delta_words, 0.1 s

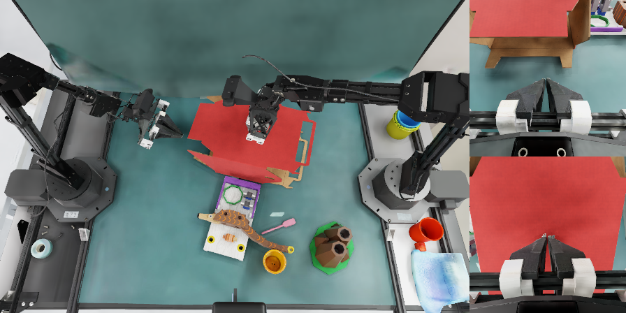R 46 767 446, -27 96 7, 23 -1 97, 0. L -182 847 469, 87 44 -23, -26 1 -97, 0. Camera 906, -1 91 42, 100 1 0

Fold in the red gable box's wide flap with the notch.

R right 4 down 10 away 2 tipright 2 L right 7 down 20 near 29 tipnear 1 tipleft 1
